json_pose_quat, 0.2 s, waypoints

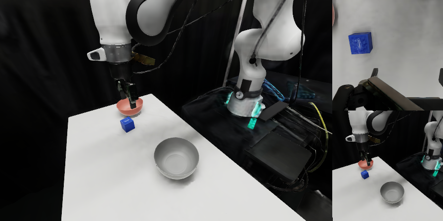R 569 -167 217, 0 -3 -100, -12 99 -3, 84. Camera 664 286 472, -43 -71 -56, -85 53 -3
{"arm": {"position": [0.569, -0.167, 0.217], "rotation": [0.001, 0.059, -0.998, 0.013], "gripper": 0.084}}

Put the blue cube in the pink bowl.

{"arm": {"position": [0.577, -0.200, 0.196], "rotation": [-0.013, 0.037, -0.999, 0.016]}}
